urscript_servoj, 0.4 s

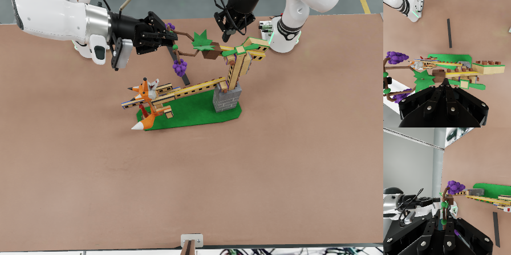R joints 4 -6 27 -108 66 111 -4, 407 -29 524, -19 85 -49, 13 -48 -87, 21. L joints -51 -16 5 -110 -5 108 121, 360 136 475, 7 -24 -97, -24 94 -25, 1. Camera 867 30 1046, -34 -1 -94, 2 100 -2
servoj([0.0617, -0.1084, 0.4745, -1.8763, 1.1556, 1.9375, -0.0699]) # right
rq_move(194) # right
servoj([-0.8941, -0.2739, 0.0821, -1.9252, -0.0916, 1.8795, 2.1043]) # left
rq_move(253) # left

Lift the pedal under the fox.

servoj([0.0300, -0.1566, 0.4437, -1.8948, 1.1609, 1.8745, -0.0429]) # right
rq_move(255) # left
